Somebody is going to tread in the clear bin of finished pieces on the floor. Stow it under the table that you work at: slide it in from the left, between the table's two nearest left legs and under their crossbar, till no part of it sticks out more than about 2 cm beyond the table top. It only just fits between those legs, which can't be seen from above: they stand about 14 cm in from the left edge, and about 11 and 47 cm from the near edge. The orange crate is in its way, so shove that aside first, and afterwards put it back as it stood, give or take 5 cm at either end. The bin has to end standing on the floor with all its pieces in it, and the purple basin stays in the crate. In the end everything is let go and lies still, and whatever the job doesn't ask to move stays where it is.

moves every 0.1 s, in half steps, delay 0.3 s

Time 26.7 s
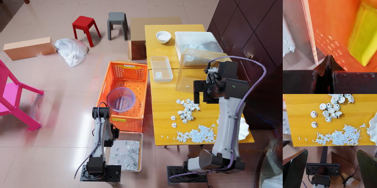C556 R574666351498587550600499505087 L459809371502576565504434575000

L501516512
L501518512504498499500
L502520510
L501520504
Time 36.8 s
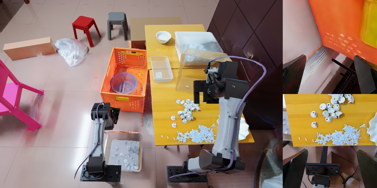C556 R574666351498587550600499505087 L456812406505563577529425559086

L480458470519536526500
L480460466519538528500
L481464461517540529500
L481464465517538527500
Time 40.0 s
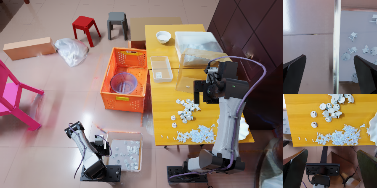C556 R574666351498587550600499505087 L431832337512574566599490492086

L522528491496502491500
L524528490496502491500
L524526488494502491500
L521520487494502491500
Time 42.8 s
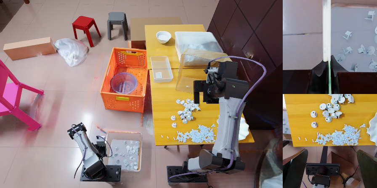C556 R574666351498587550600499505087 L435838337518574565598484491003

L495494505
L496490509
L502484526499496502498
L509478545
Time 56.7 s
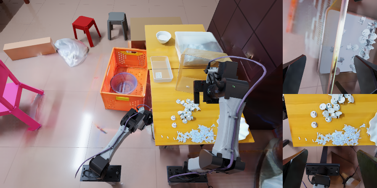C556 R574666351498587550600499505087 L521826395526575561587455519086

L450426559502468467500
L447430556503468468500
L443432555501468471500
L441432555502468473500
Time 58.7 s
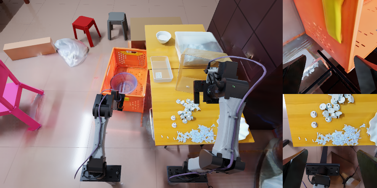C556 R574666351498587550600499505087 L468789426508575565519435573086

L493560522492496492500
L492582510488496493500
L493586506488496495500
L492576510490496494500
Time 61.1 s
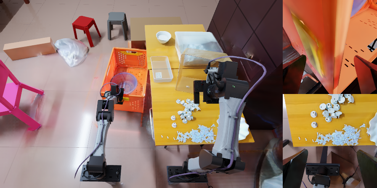C556 R574666351498587550600499505087 L465800445508575566512434574086

L502488510
L502488510
L502490508
L501492506
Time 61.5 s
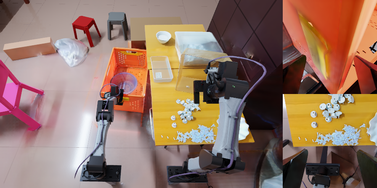C556 R574666351498587550600499505087 L465801444508575565511434575086

L501494504
L501494504
L502496501
L500496502
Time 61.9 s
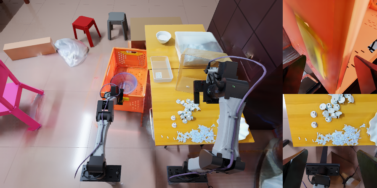C556 R574666351498587550600499505087 L465800445508574566511433574086

L500496502500500500460
L500496502500500500460
L500496502500500500460
L502496501500500500460
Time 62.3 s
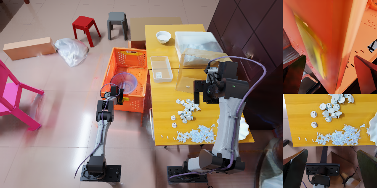C556 R574666351498587550600499505087 L465800445508574567511433573079

L501494504500500500460
L501494506502500500461
L501494506502500501461
L501494506502500501462
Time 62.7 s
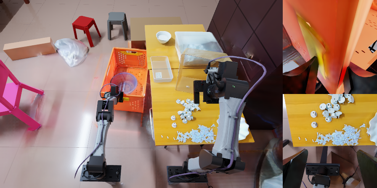C556 R574666351498587550600499505087 L465800445508575566510434574039

L500494500
L499494496
L499494488
L499494480
L498494476502502501490
L498494474
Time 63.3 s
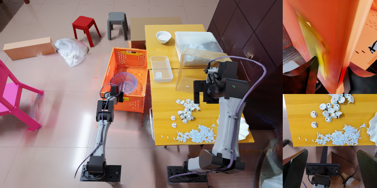C556 R574666351498587550600499505087 L465800445508575565510434575039

L500494473
L499494471
L497494472
L497494472
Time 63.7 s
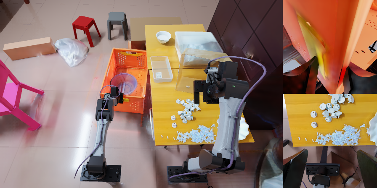C556 R574666351498587550600499505087 L465800441508575566510434574039

L497494470
L497494470
L498494467
L498494467
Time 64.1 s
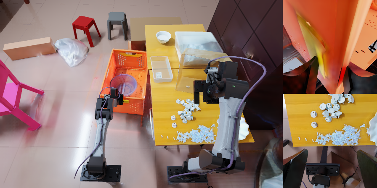C556 R574666351498587550600499505087 L465800438508575566510434574039

L498494467502506501490
L498494467
L498496467
L498494466
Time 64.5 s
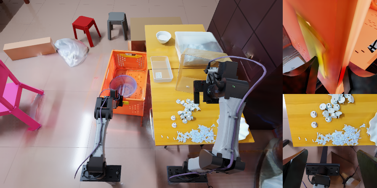C556 R574666351498587550600499505087 L465800434508575566509434574038

L498494466500506502490
L498494464500506502490
L498496464500506502490
L497496462500506502490
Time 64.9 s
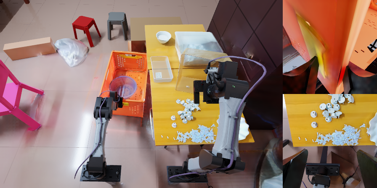C556 R574666351498587550600499505087 L465800431508574566509433574038

L497496462500506502490
L497496462500506502490
L497496462500506502490
L499496459500506500490
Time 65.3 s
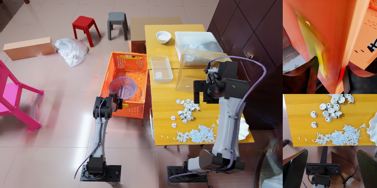C556 R574666351498587550600499505087 L464800428508574566510433574038

L499496459500508500490
L499496459498508500490
L498496457498508500490
L498496457499508502490
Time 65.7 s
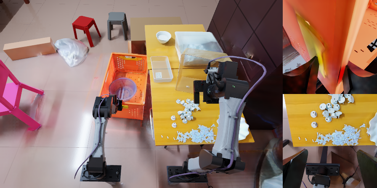C556 R574666351498587550600499505087 L464800424508574567510433573038

L500496455499508502490
L500496455498508500490
L500496455498508500490
L500496455498508500490
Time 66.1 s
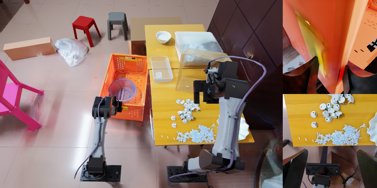C556 R574666351498587550600499505087 L464800421508574567510433573037

L500496455498508500490
L500496455500508500490
L500496455500508500490
L501496454499508502490
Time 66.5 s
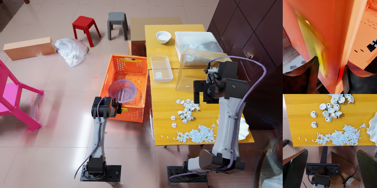C556 R574666351498587550600499505087 L463799417509574567510433573037

L501498454499508502490
L501498452498508500490
L501498452498508500490
L501498452498508500490
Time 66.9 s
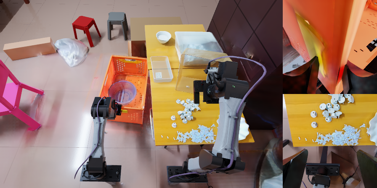C556 R574666351498587550600499505087 L463799413509574567510432573037

L501498451498508500490
L501498451498508500490
L502498448498508500490
L502498448496508501490
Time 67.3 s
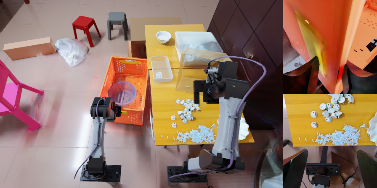C556 R574666351498587550600499505087 L463799410509573567510432573037

L502498448496508501490
L502498448496508501490
L500498449496508501490
L502500448496508501490
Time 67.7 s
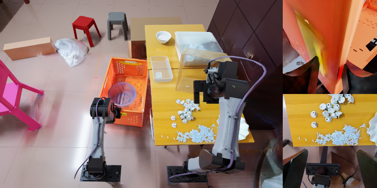C556 R574666351498587550600499505087 L463799407509573568510432572036

L502500448496508501490
L502500448496508501490
L501500452496508501490
L501500452496508501490
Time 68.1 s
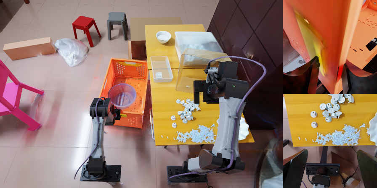C556 R574666351498587550600499505087 L462799403509573568510432572036

L501500452496508501490
L501500454496508501490
L501498454496508501490
L501498454496508501490
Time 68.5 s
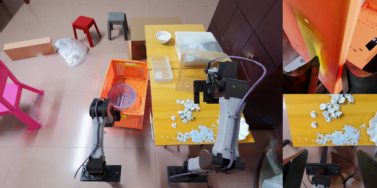C556 R574666351498587550600499505087 L462799401509573568511432572035

L502498458496508501490
L503498462496508501490
L504498466496508501490
L504500466496508501490
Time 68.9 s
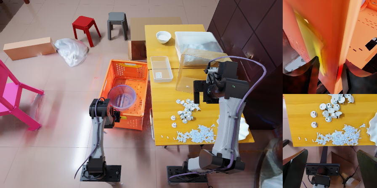C556 R574666351498587550600499505087 L462799399509573568511431572035

L504500466496508501490
L504500466494508501490
L504498472496508501490
L505498476496508501490
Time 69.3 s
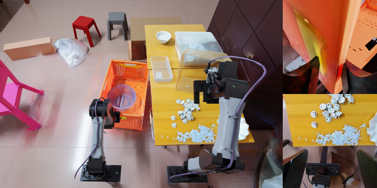C556 R574666351498587550600499505087 L462798398509573568511431572035

L506500480496508501490
L505500488498506500490
L507500494
L507500496
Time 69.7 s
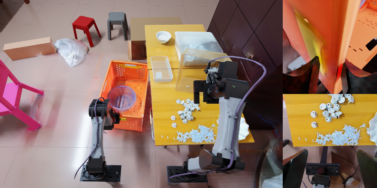C556 R574666351498587550600499505087 L462798395510573567512432572034

L505500497
L506500499
L504500499
hold
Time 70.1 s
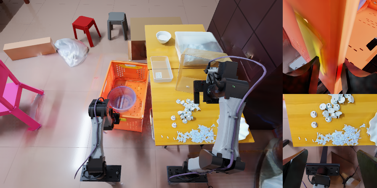C556 R574666351498587550600499505087 L461798394510574567512432572034

hold
L502500500498502500540
L502500500498502500540
L500502498498498500540
L490502509500490500516
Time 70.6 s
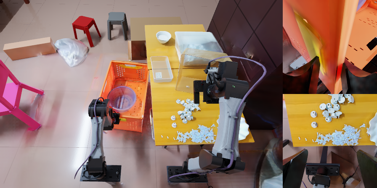C556 R574666351498587550600499505087 L462798394511574567513432572036

L486502510498488500512
L486502510500488500506
L488502509498488500500
L490500509500490500500
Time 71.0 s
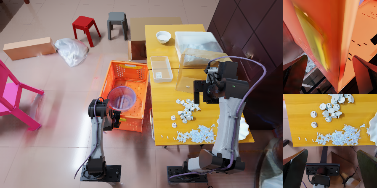C556 R574666351498587550600499505087 L463798392515574566517433572083

L492500508500494502500
L492490502
L495480495
L495454479
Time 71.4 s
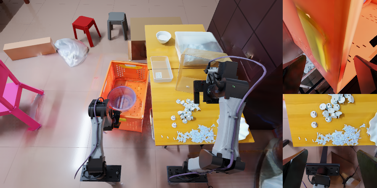C556 R574666351498587550600499505087 L463799393513574566514433573086

L495434462
L495418452
L493412454
L491410453
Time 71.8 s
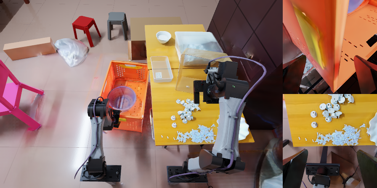C556 R574666351498587550600499505087 L462794392512574566514433573086

L490412451
L491436455
L495462460494502499500
L496494466490502500500
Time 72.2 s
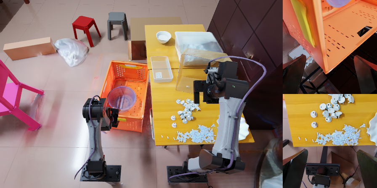C556 R574666351498587550600499505087 L462778387511572568513431571086

L498514466490504500500
L497516472490504500500
L498514476494504499500
L499512478494504499500
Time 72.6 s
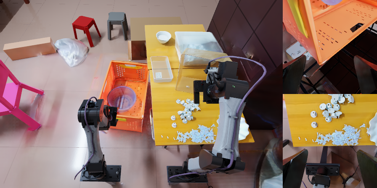C556 R574666351498587550600499505087 L461768385511571569513430570086

L500510482
L500508484
L504504489
L504502493
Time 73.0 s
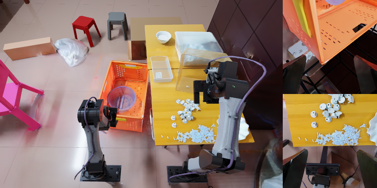C556 R574666351498587550600499505087 L460770383511573567513432572086

L503502497
hold
hold
hold
